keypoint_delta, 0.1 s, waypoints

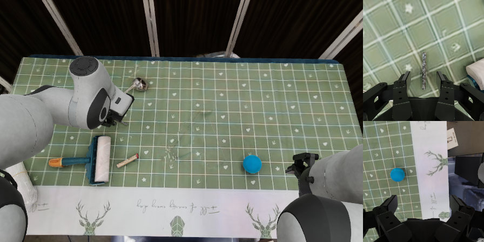R 252 553 46, -2 100 0, -12 0 -99, 85. L -238 817 341, -1 100 0, -44 0 -90, 43. Camera 858, 1 93 37, 100 -1 0

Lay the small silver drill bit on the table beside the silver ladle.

L500478498505499503500499495
